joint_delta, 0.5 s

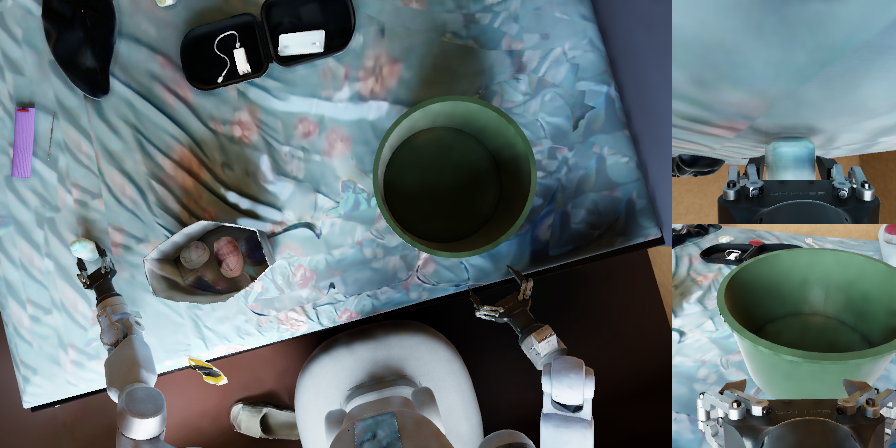R joints -114 76 72 136 19 -33 -38, 290 -335 204, 76 21 -61, 26 -97 0, 103. L joints 3 -43 104 -32 36 32 -12, 630 680 29, 88 31 -37, -33 94 0, 58. Camera 445 -63 1488, 5 3 -100, -27 -96 -5

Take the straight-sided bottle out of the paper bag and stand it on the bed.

L503496498511498493497493
